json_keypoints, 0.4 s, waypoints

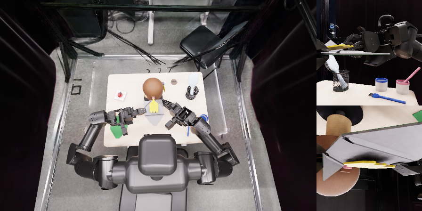R 424 -60 206, 67 68 -30, 22 21 95, 0. L 369 67 202, 19 -98 0, 0 0 -100, 2. Camera 25 1 1270, 33 -2 -94, -4 -100 1
{"right": {"points": [343.5, -141.6, 242.8, 421.7, -62.4, 196.7, 426.1, -58.2, 215.7]}, "left": {"points": [346.1, 184.5, 202.2, 368.8, 66.6, 191.3, 368.8, 66.6, 213.5]}}

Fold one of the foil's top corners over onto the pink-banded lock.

{"right": {"points": [337.9, -121.8, 290.5, 410.4, -47.5, 229.6, 416.5, -41.3, 247.6]}, "left": {"points": [345.4, 183.8, 200.7, 368.0, 66.0, 190.6, 368.1, 66.0, 210.6]}}
